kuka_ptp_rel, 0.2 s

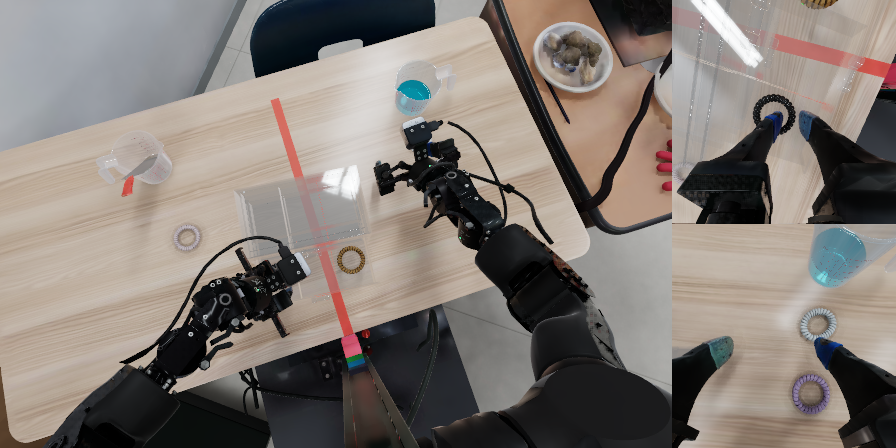R joints 27 27 -40 46 44 -1 -17, 399 -216 43, 66 6 -74, 9 -100 0, 93. L joints -26 -43 69 89 -29 -25 40, 216 81 55, 10 -36 -93, -97 -24 -1, 19. Camera 152 -1 768, 20 -6 -98, -29 -96 0

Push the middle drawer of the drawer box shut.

R: PTP_REL {A1 -0.29, A2 0.34, A3 0.05, A4 0.46, A5 0.04, A6 -0.22, A7 -0.12}
R: GRIP(92.9)
L: PTP_REL {A1 -0.33, A2 -3.14, A3 -1.58, A4 6.02, A5 -3.51, A6 0.08, A7 4.30}
L: GRIP(18.7)
